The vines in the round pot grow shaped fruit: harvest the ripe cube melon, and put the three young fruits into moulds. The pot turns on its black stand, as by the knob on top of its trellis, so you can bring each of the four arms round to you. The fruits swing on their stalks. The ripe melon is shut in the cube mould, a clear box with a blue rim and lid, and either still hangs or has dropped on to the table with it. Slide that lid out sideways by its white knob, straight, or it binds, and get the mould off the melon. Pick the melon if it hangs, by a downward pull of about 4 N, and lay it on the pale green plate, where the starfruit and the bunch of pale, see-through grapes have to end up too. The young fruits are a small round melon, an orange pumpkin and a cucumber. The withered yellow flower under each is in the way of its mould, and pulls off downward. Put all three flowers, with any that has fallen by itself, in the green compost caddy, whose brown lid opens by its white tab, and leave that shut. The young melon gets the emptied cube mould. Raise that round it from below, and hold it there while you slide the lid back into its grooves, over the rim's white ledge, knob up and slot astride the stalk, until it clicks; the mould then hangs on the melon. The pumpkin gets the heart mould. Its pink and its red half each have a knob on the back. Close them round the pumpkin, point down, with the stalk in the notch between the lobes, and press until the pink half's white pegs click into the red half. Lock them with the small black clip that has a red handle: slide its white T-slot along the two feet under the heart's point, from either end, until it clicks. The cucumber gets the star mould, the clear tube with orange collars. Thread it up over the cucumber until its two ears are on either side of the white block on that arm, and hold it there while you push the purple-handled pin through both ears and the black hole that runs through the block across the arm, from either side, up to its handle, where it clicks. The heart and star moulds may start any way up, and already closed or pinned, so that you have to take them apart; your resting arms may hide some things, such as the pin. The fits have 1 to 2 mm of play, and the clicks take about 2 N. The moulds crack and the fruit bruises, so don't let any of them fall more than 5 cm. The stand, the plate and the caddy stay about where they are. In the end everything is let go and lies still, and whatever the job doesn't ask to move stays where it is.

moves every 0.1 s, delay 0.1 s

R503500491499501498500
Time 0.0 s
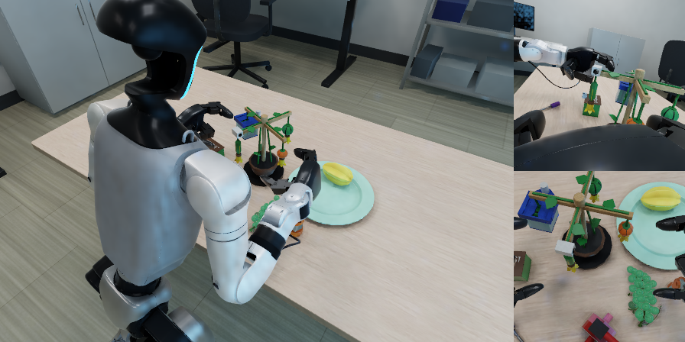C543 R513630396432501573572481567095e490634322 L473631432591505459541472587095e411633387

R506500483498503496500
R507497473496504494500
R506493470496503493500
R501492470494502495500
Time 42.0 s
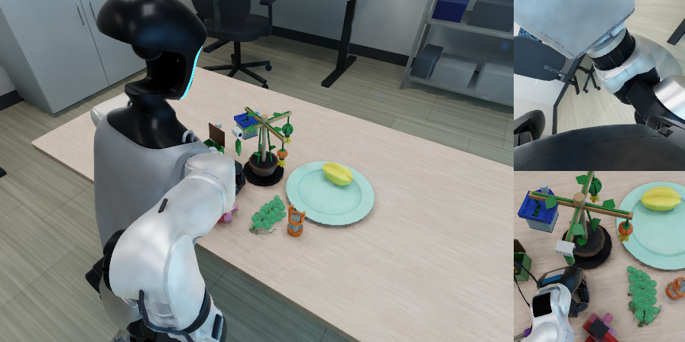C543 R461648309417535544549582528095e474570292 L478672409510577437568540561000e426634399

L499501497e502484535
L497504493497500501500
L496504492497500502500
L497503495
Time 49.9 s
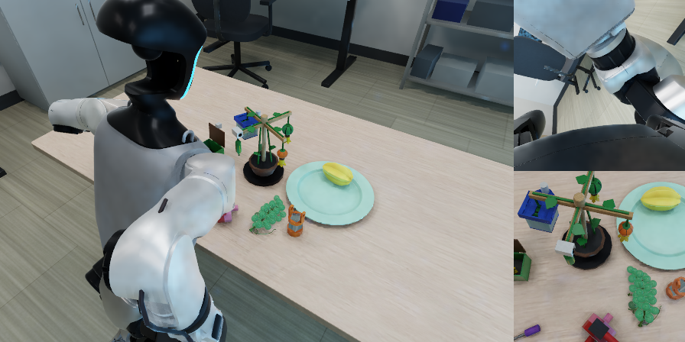C543 R461648309417535544549582528095e474570292 L421668431499577436588531536000e392604407

L498508499
L498508498
L499508498
L499509498
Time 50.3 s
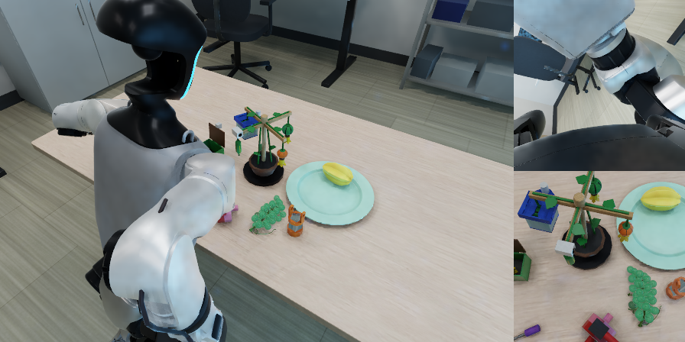C543 R461648309417535544549582528095e474570292 L421670431499577436588531537000e393607408

L499508498
L498505498
L499502498
hold
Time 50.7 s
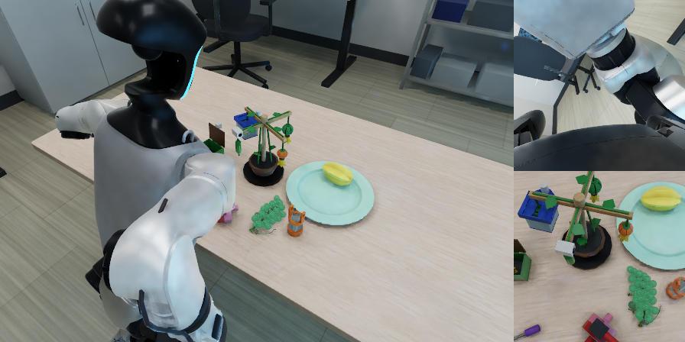C543 R461648309417535544549582528095e474570292 L421672431499577436588531537000e394608408

hold
L504501495
L508501492
L514501487
L518500484
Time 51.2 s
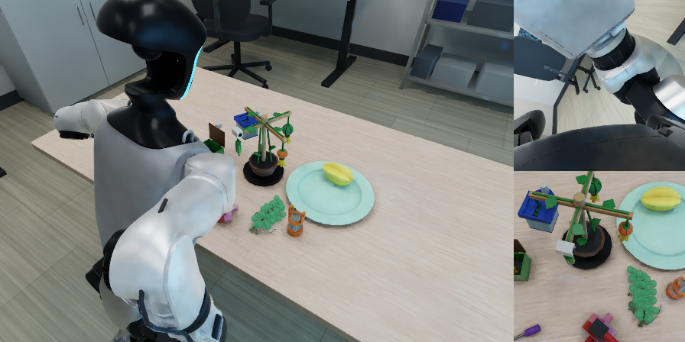C543 R461648309417535544549582528095e474570292 L422672429498577436588532536000e394608407

L521500482
L522499482
L522500482501499499500
L522500482501498500500
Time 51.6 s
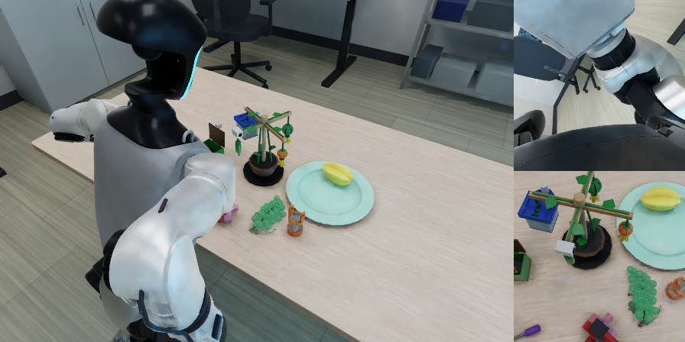C543 R461648309417535544549582528095e474570292 L429672423499577436588531537000e392608404

L521500481500497500500
L521500480
L520500479500496501500
L520501479500495501500
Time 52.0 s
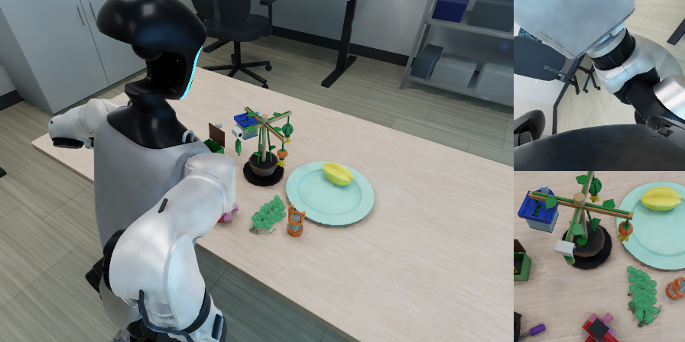C543 R461648309417535544549582528095e474570292 L436672417502577436586531540000e392611402

L521501479500491501500
L520501479500489501500
L520501479500486501500
L519501480500484501500
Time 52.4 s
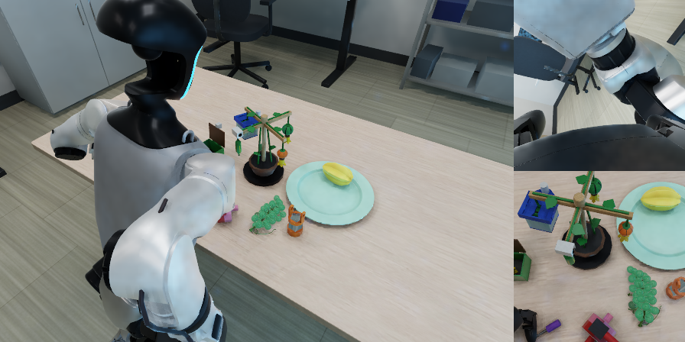C543 R461648309417535544549582528095e474570292 L444672411510577438581530551000e393616397

L517501482499482501500
L516500485499481501500
L514500487499480501500
L513500489499479501500
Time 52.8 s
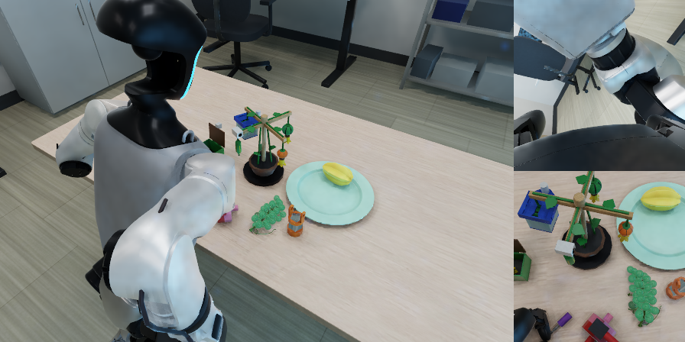C543 R461648309417535544549582528095e474570292 L451672407524577441567530568000e397623390

L513500491500479501500
L514500493500479501500
L515500496500479501500
L516500498499479501500
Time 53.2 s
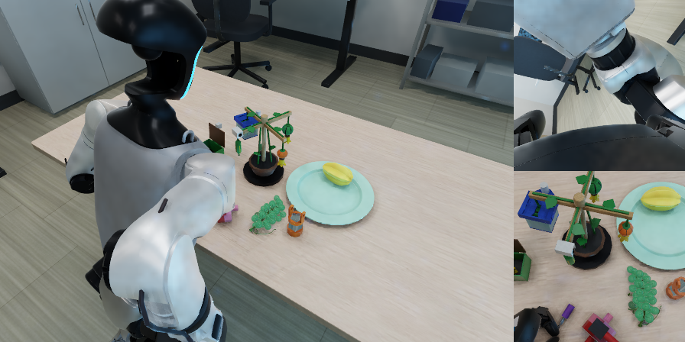C543 R461648309417535544549582528095e474570292 L456672406539577450547530583000e403629384

L518501501499479501500
L520501504500480501500
L521501505500487501500
L521501506500492501500
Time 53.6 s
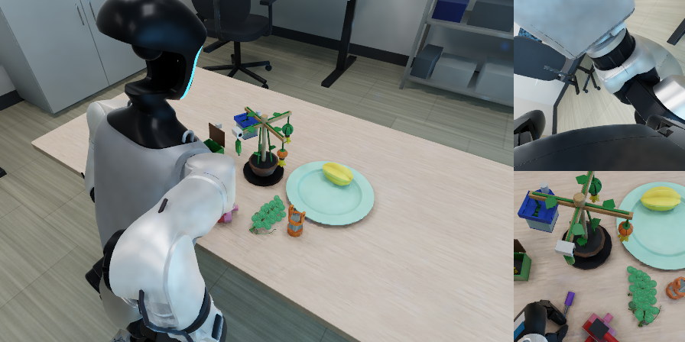C543 R461648309417535544549582528095e474570292 L463672407551576461525531592000e414634381

L522501506500501501500
L522500504500507501500
L517500500499509501500
L516500496499509500500e511502503
